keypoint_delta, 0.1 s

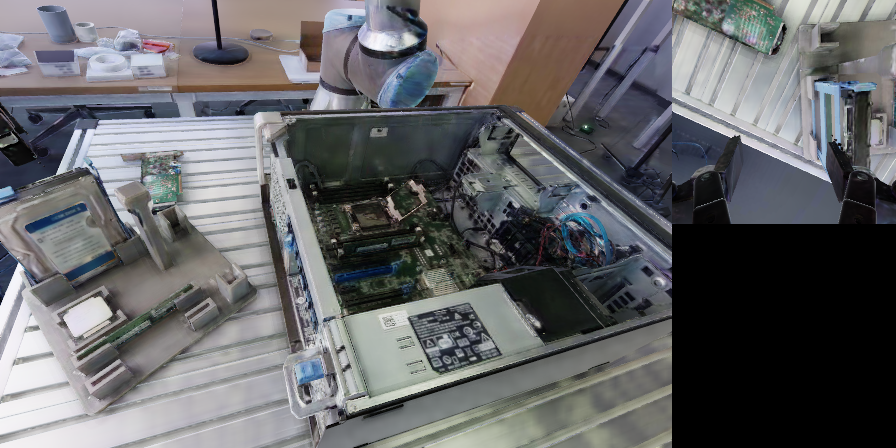R -332 240 316, 13 99 7, 69 -4 -72, 64. Camera 418, 9 72 69, 99 -12 0

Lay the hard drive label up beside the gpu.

R532464480458500480475507484
